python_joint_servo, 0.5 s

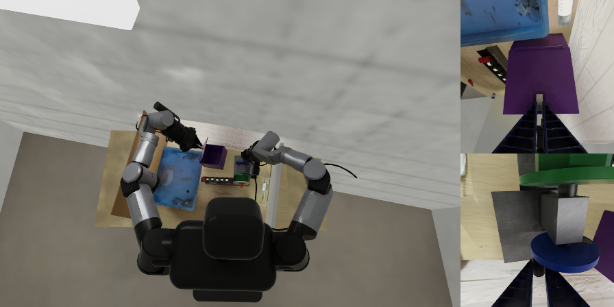R joints 94 -172 -86 -81 85 -51 -37, 433 -112 90, 0 17 -99, 2 99 17, 17. L joints -71 42 -45 -42 103 88 4, 465 139 186, -12 -52 -84, 97 -24 1, 9. Camera 66 -12 1362, 30 0 -95, 2 -100 1
right.servo_j([1.633, -3.007, -1.497, -1.415, 1.483, -0.898, -0.646])
right.gripper.move(0.017)
left.servo_j([-1.247, 0.741, -0.789, -0.739, 1.796, 1.538, 0.062])
left.gripper.move(0.009)

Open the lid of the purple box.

right.gripper.move(0.000)
left.servo_j([-1.250, 0.729, -0.787, -0.738, 1.801, 1.538, 0.048])
left.gripper.move(0.005)
